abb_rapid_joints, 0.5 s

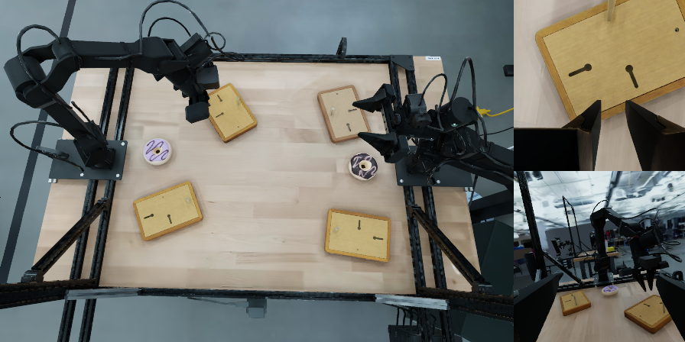R joints -21 0 1 11 -21 14, 27 -227 247, 1 98 20, 99 2 -16, 80. L joints 35 94 58 -37 8 23, 172 159 69, 5 -32 -95, -99 -16 0, 19. Camera -299 -6 884, 30 1 -95, 2 -100 -1
T_ROB_R: MoveAbsJ [-20.7,0.2,1.5,11.5,-21.4,13.9], vmax, fine, tool0;
T_ROB_R: g_MoveTo 79.8;
T_ROB_L: MoveAbsJ [34.8,94.2,58.5,-36.7,8.0,23.1], vmax, fine, tool0;
T_ROB_L: g_MoveTo 19.2;

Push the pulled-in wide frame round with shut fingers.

T_ROB_L: MoveAbsJ [38.5,90.8,56.0,-40.4,9.7,33.3], vmax, fine, tool0;
T_ROB_L: g_MoveTo 20.0;
